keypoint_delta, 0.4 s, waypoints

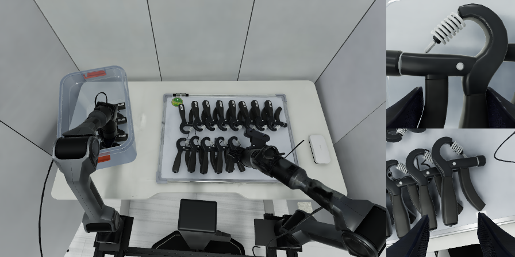R 166 798 313, -11 91 39, 94 22 -25, 46. L -363 912 425, -22 97 -11, -12 8 99, 56. Camera 961, -1 88 47, 100 1 0

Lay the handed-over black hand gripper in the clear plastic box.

R500501499495498503504500502 L497514497503496459493503541
